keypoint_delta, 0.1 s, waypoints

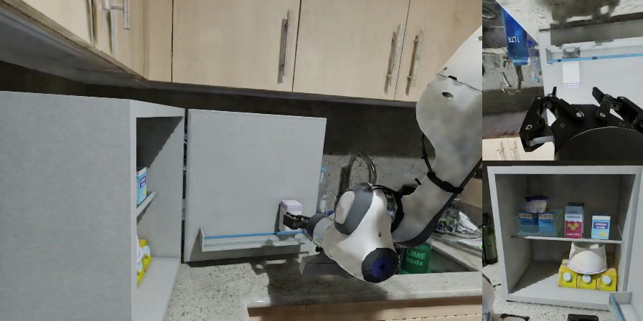R 200 286 752, -17 13 98, -99 -7 -16, 87. Camera 489, 1 17 99, 100 -6 0

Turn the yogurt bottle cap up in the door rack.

R498513507501499501493496499
